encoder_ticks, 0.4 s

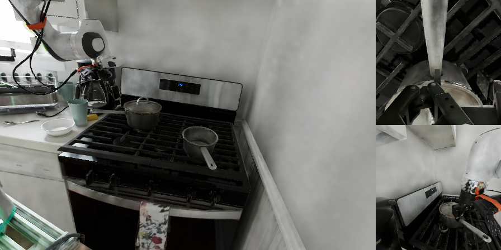R joints 9 0 -3 -136 -14 147 47, 550 35 168, 22 -10 -97, 49 87 2, 52. Camera -110 -602 473, 85 32 -41, 40 -91 12
2146,2045,2010,504,1884,3720,2586,52

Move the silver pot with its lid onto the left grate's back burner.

2128,2039,1994,431,1822,3790,2622,59
